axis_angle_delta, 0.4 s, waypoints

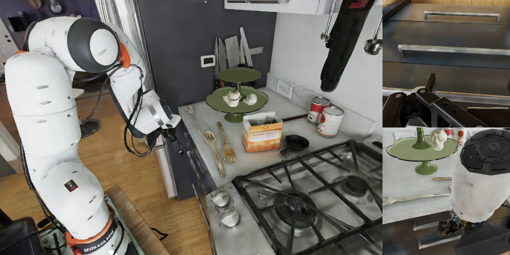R 458 173 -64, 24 -19 -95, 41 91 -8, 89. Camera 51 -484 584, 50 66 -56, 75 -65 -11

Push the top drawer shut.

position: -0.6 0.0 0.3; rotation: -0.69 0.63 -0.35 0.6; gripper: 8.9
